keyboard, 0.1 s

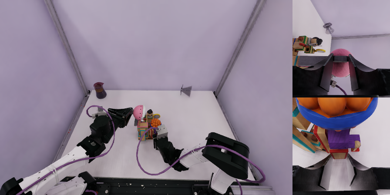R 62 763 403, -26 31 91, 96 -3 28, 31. L -91 544 437, 32 7 95, 15 -99 2, 34. Camera 825, 0 71 70, 100 1 0

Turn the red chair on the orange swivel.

R> d1 f1 q2 x31 L> x34
